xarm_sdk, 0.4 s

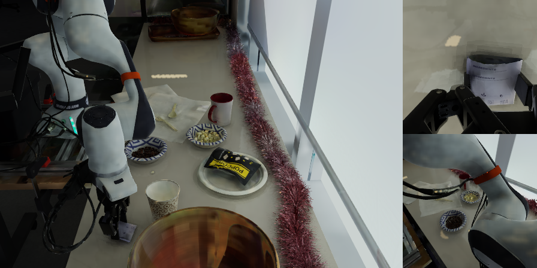R 265 -594 19, 0 0 -100, 21 98 0, 53. Camera 463 -1282 738, 2 85 -53, 100 -3 0
arm.set_servo_cartesian([265.1, -593.7, 19.2, 179.9, -0.2, 168.0])
arm.set_gripper_position(518)

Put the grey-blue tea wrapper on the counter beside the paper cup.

arm.set_servo_cartesian([265.2, -593.9, 19.3, 180.0, -0.2, 168.0])
arm.set_gripper_position(761)
